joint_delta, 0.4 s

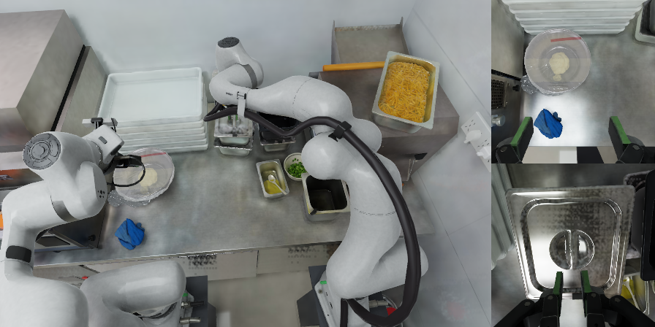R joints 10 38 25 -73 -15 109 42, 647 30 238, 1 2 -100, -9 -100 -2, 25. L joints 6 -62 7 -160 2 126 11, 345 376 395, 47 1 -89, 0 -100 -1, 91. Camera -123 23 1099, 53 -3 -85, -8 -100 -2

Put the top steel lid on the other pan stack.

R519537493574490455509499
